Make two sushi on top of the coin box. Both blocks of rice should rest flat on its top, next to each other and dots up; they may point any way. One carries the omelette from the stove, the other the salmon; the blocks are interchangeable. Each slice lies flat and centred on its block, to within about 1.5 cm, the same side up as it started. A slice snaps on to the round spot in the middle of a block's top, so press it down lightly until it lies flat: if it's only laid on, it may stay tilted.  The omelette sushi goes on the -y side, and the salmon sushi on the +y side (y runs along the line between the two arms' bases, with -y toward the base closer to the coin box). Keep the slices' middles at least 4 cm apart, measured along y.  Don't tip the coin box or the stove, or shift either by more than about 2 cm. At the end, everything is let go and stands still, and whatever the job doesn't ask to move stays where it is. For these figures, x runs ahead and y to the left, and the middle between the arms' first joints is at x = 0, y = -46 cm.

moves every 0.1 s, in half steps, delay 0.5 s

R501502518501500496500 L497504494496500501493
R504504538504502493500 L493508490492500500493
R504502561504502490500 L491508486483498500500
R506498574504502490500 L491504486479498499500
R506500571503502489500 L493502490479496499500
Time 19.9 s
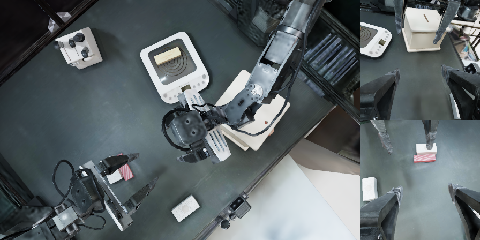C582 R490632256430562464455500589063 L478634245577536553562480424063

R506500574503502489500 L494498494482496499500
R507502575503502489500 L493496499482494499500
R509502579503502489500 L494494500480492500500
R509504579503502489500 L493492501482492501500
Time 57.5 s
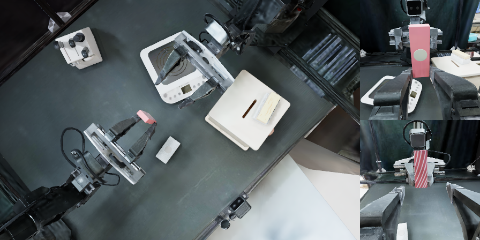C582 R489618280428487431431499572058 L481624271572491569569500428024

R476488462497500503500 L506486503
R480492469 L504486504
R484492473 L503484503504500496490
R489494477 L503484503504500496490
R489494480 L504486504504498496490
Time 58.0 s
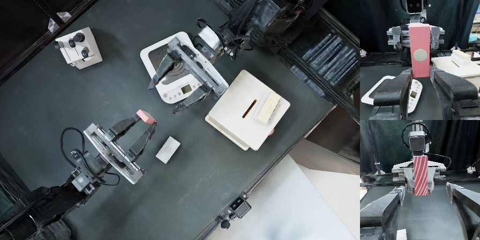C582 R484616276428486432431499573058 L481624271572491569569499428024

R493496484 L503486506504498496490
R493496484 L501484504504498496490
R493496484 L504486504
R491494483 L504486504
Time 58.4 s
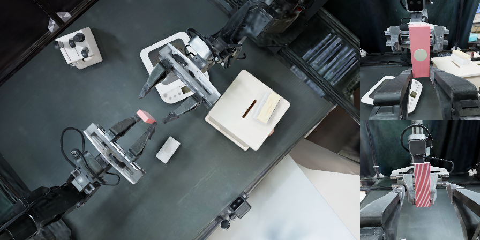C582 R481615272428485433432500573058 L481624271572491569569500428024

R496496487500498500460 L503484503504498496490
R500496492500498500460 L504486504
R503498494500500500460 L504486504
R501496496499500501475 L504484501506500497490
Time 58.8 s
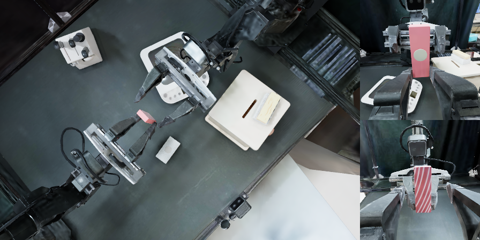C582 R479615270428486433432500573058 L481624271572491569569500428024

R500496497499500501477 L504486501
R500498497500500500477 L504484501506500497490
R500498497500500500477 L504484501506500497490
R500498497 L503484503504500496490
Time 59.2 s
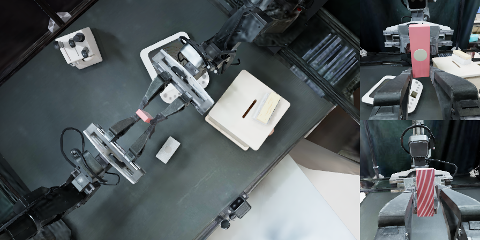C582 R478615269428486432432500573025 L481624271571491569570499428024

L503484503504500496490
L504486504
L503484503506498497490
L503486503506500497490
L503488503
L503484503504498496490
L503486503
L503484503504498496490
L503484506504498496490
L504484504504500496490
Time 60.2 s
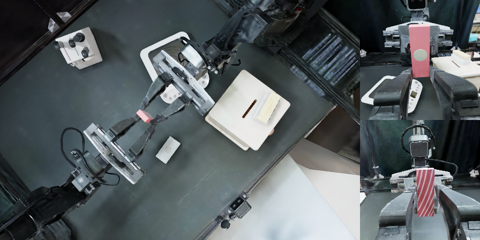C582 R478615268428486432432500573024 L481624271572491569569499428024

L503484503504500496490
L503484506504498496490
L504486504
L501486504504498496490
L503484506504498496490
L504484504504500496528
L504486504504500496528
L501486504504498496523
L501486504504498496505
L490488496504498496500
L479490485504498496500
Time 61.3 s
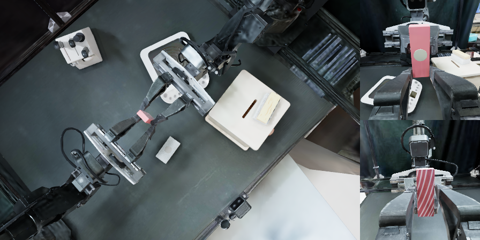C582 R478615268428486432432500573024 L481624270572491569569500428026

R510510507508498494490 L462494468497500503511
R518518513514498489490 L450494456490500510511
R524532518525498480490 L440496455479498518506
R526542520532498473490 L439500456473498524500
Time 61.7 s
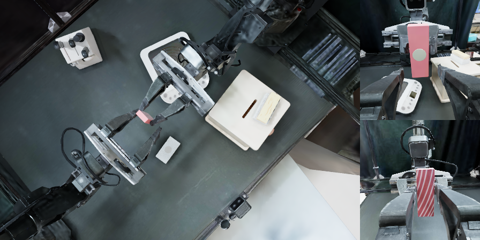C582 R478614268428486432432500573024 L481624270572490569569500428051

R518550518537500469490 L433504462469496528500
R511552514537500469490 L428506471468492530500
R500550508537500469490 L422506479466488528500
R493542501535498470490 L421506483466486528500
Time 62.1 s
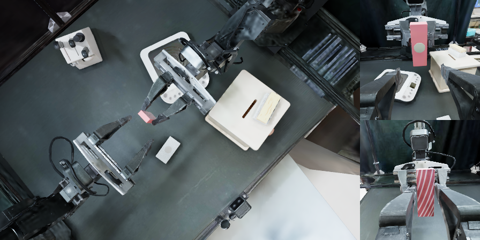C582 R479616269428493431431499572024 L475625264573498568568500427061

R484538499535500470490 L422500490468484530500
R479538499535500470490 L425492496470482527500
R477540494532500467490 L426490497472480526500
R477540494532500467490 L426488500472478526500
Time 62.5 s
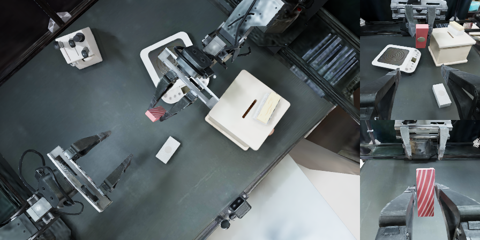C582 R482625271430521432430496571024 L464627257570524567570499428061

R477540494532498467490 L426488503470478524500
R476538493534498469490 L429486503469476523500
R479540493534498469490 L443486503477480517500
R484538490532496467490 L459484504484484510500
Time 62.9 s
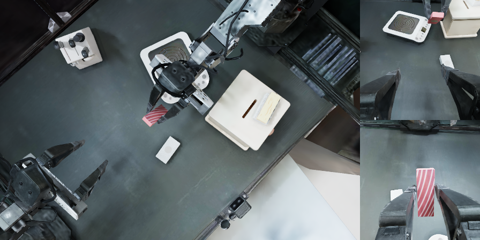C582 R480634271438551441428494569024 L447630253554554564577498437061

R487536490532496467490 L480484509494490503500
R490534490530494470490 L496484510
R494522494520496480490 L504484510
R500516494517496483490 L506484511
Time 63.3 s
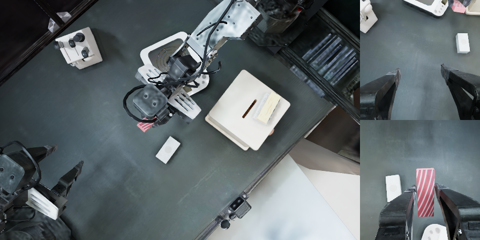C582 R477640270450571451426494567024 L435630251538572559584500446061

R503514494516496484490 L509484511
R504512493516494484490 L509484511
R504510493513494487490 L509484511
R504506493508494489490 L509484511
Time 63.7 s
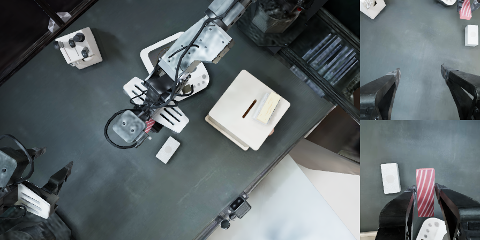C582 R475649268468589467423496564024 L430630251531577556587501451061

R507506493507496490490 L509484511
R510506490507496493490 L507486510
R507504490506496494490 L507490510
R507496490 L504494507
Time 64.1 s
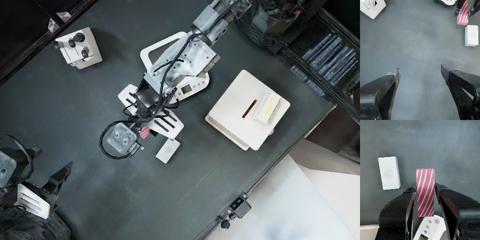C582 R475652267477594474422498562024 L430630251531577556587501451061

R504492493 L503494506
R503490494 L503496506
R503488494 L501496504
R501488496 L501496504
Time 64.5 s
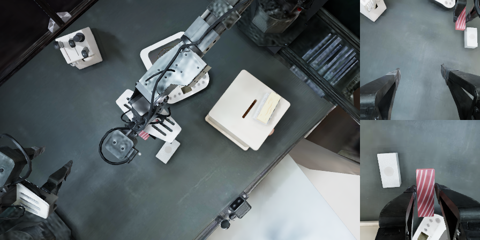C582 R476655267484596479420500560024 L431629252532576557587501451061

R501488496 L501496504
R501488496 L501496504
R503490497 L501496504
R504490496 L501496504
R503490497 L503496503
R501488496 L503496503
R501490496 L501496504
R504490496 L501496504
R503490497 L503496503
R503490497 L503496506
R503490497 L501496504
R503490497 L503496503
R503490497 L501496504
R503490494 L501496504
R504490496 L501496504
R501490496 L503496503
R500490497 L501496504
R500490497 L501496504
R500490497 L503496503
R500490497 L503496506
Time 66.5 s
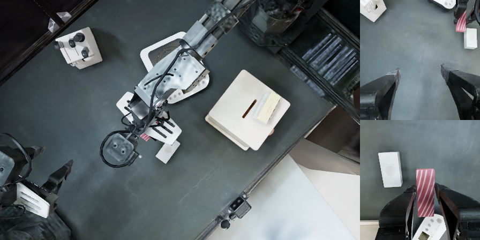C582 R476656266485597480420500560024 L431629252532576557587500451061

R500490497 L501496504
R500492497 L503496503
R500490497 L501496504
R511494480 L501496504
R523498466 L503496503
R535508445499496501490 L503494506
R542518435 L503496503
R534514449 L503496503
R525522460 L501496504
R518528465 L501496504
R510532476 L503496503
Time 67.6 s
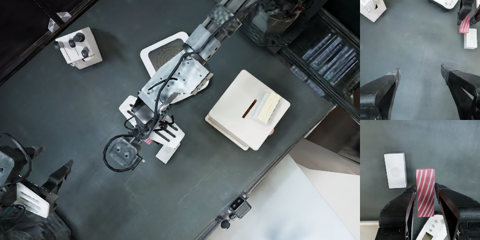C582 R478656263485597480419500559024 L431629252532576557587500451061

R508528483 L501496504
R504528493 L501496504
R501530499 L501496504
R504530504 L503496503
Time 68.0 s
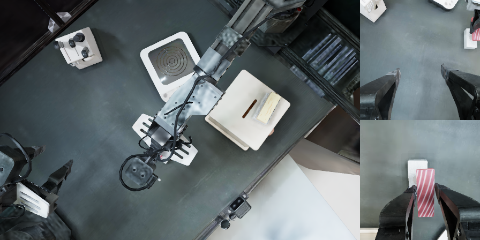C582 R485660254485597480418500558024 L431629252532576557587500451061

R506528506 L501496504
R506524506 L503496503
R506520506 L501496504
R506516506 L501496504
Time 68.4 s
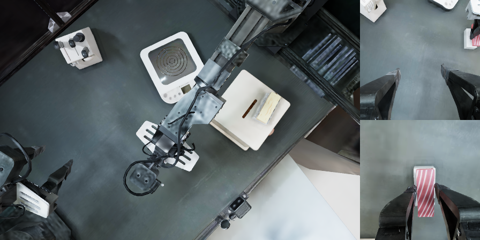C582 R485665251484596478418500558024 L431629252532576557587500451061

R506512506 L501496504
R506494506 L501496504
R506478506 L501496504
R506478506501502499539 L501496504
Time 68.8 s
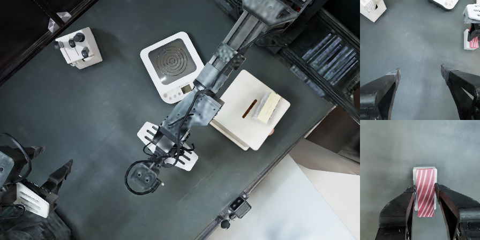C582 R485668251484596478418500558024 L431629252532576557587500451061

R501472501499502501539 L501496504
R500474497496502501532 L501496504
R499474496496502501512 L501496504
R497478497 L503496503
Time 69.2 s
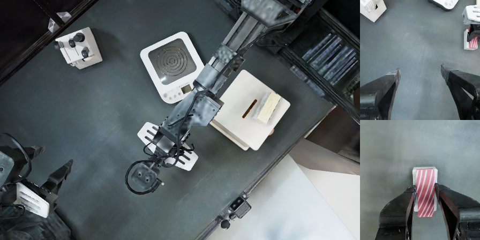C582 R485669251484596479418500558024 L431629252532576557587500451061

R499478496 L501496504
R497478494 L503496503
R497478494 L501496504
R496478496 L503496503
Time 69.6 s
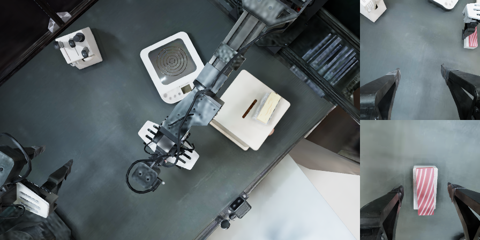C582 R486669252486597480418500558061 L431629252532576557587500451061

R496480496 L501496504
R496480496 L501496504
R497484497 L501496504
R497484497 L501496504
R497484497 L501496504
R499488499 L501496504
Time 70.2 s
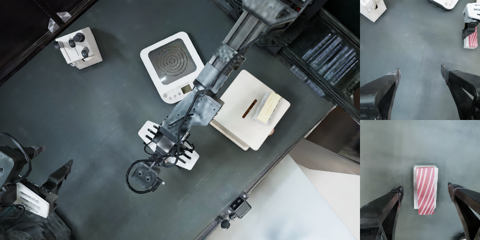C582 R486668252486597480418500558062 L431629252532576557587500451061

R500494500 L501496504
L501496504
L501498504
hold
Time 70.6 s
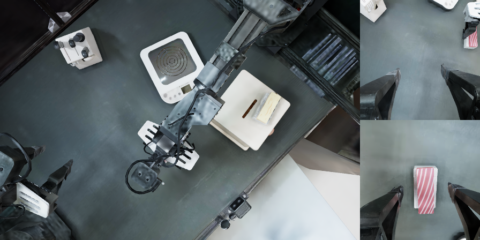C582 R486667252485597480419500558062 L431629252532576557587500451061

hold
hold
hold
hold
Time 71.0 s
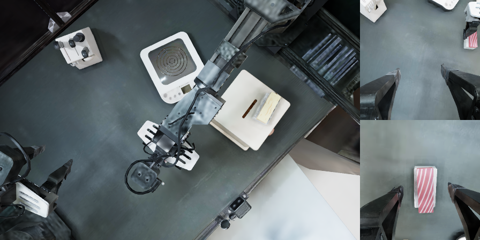C582 R486666252485597479419500558062 L431629252532575557587500452061

hold
R504506504
R507512510
R509532514
R511548514
R510550513
R509550511
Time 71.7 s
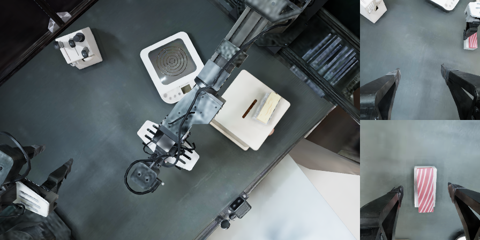C582 R486666252485597479419500558062 L431628252532575558587500451061

R506540508504498499491
R507534507506498497491
R507528510506498497460
R506526508504500496460
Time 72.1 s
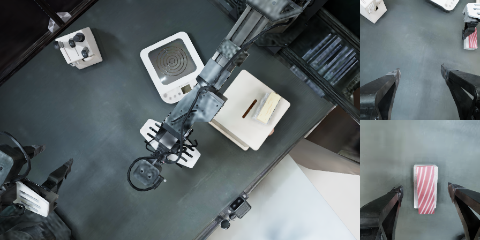C582 R487669253484596478419500558062 L431628252532575558587500451061

R509524508504498496460
R509524508506498497465
R506506508506498497465
R507486507506498497465
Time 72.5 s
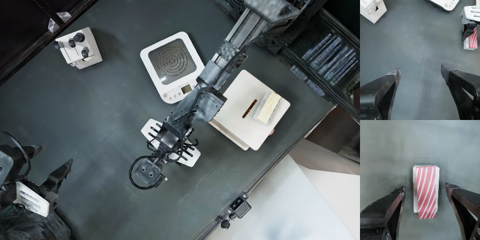C582 R487671253483596477419500558041 L431628252532575558587500451061

R511444511
R513404510
R527380515499496501490
R544380527
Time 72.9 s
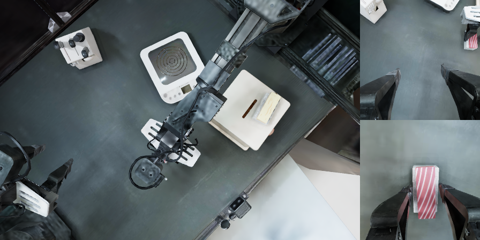C582 R487671253483596477419500558036 L431628252532575558587500451061

R564394538500494500490
R579412551501494499490
R589426558501494499490
R589430561504494499490
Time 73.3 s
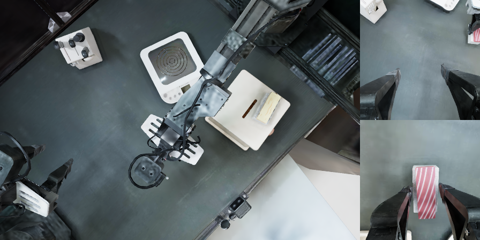C582 R489661256485597480419500558036 L431628252532575558587500451061

R591436562504496499490
R591442562504496499490
R581458558506496497490
R572472549506496497490
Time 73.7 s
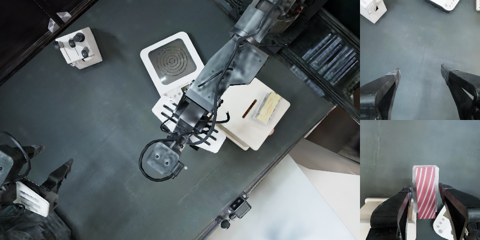C582 R501638263484596477417500556036 L431628252532575558587500451061

R565482545506496497490
R565494542506496497490
R561508541507496499490
R552518535507496499490
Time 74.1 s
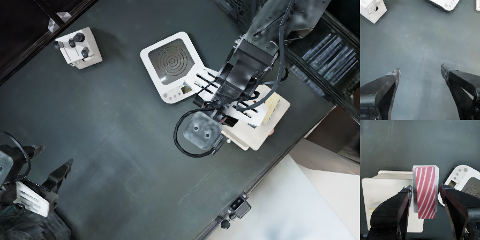C582 R514625272484596476416500555036 L431628252532575558587500451061

R537534520508496497490
R521548507508496497490
R511552500507496496490
R508546497506498497490
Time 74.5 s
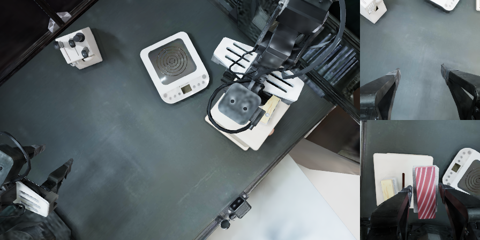C582 R527618281484596475416500554036 L431628252532575558587500451061

R506538497507498499490
R503534494507498499490
R500534494507498499490
R499538493507498499490
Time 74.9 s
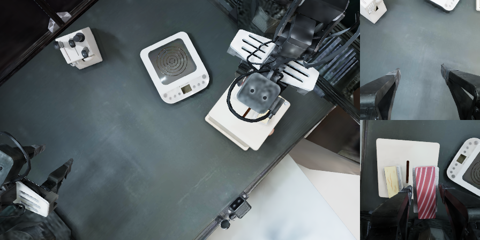C582 R532622284485596475415500552036 L431628252532575558587500451061

R499540493508498497490
R499540493508498497490
R500534494508498497490
R500530497507498496490
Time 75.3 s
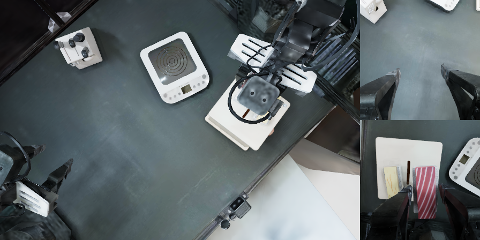C582 R532624283485596475415500552036 L431628252532575558587500451061

R500528500508498497490
R500526500508498497490
R500526500508498497490
R500526500508498497490
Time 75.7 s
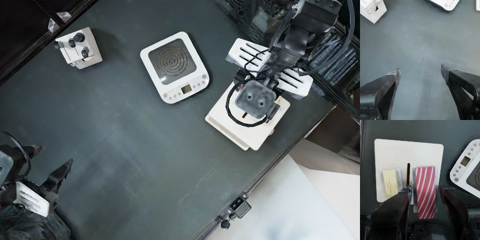C582 R532626282485596475415500552036 L431628252532575558587500451061

R500526500508498497490
R500526500508498497490
R500526500508498497490
R500524500507498499490
R500526500508498497490
R500524500508498497490
R500524500508498497490
R500524500508498497490
R493536493508500497490
R487548484508500497490
R482566479507500499490
R479580479507500499490
R482580485508500497490
R486576489508500497490
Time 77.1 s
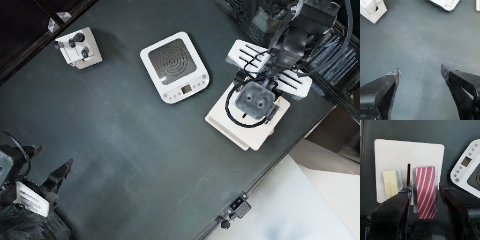C582 R532627282485596475415500552036 L431628252532575558587500451061

R491566494508500497490
R494562497508498497490
R496550501507498499490
R497544506507500499490
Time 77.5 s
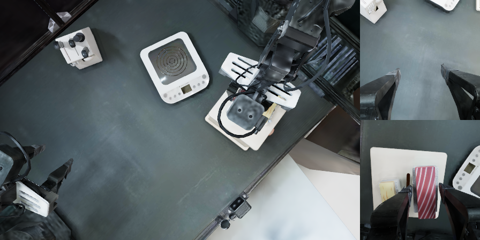C582 R529634278485595475415500552036 L431628252532575558587500451061

R500536506507498499490
R500532506508498497490
R500528506508498497517
R500526506508500497517
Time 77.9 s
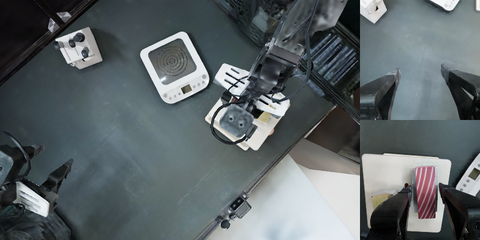C582 R528641276485596475415500553036 L431628252532575558587500451061

R500526506507500496515
R501526507508498497500
R499504507508500497500
R500482506508498497500
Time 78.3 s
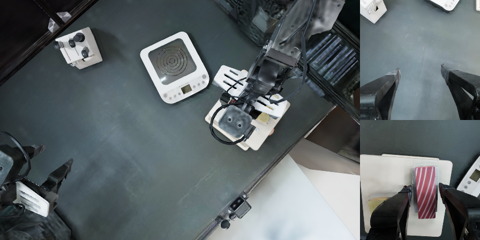C582 R527643276484595475415500553037 L431628252532575558587500451061

R500440506506498497500
R501406504
R513428530503500500511
R523464554504498499511
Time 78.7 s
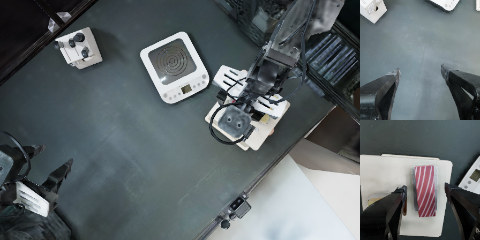C582 R528643277485596475415500553052 L431628252532575558587500451061

R528488565504498499506
R523506551507498499500
R521514547508498497500
R521520544508498497500
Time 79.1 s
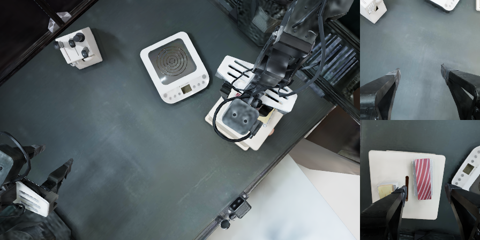C582 R528631278485596476415500553054 L431628252532575558587500451061

R519522541508500497500
R516522535508498497500
R513522527508498497500
R509524520510498496500
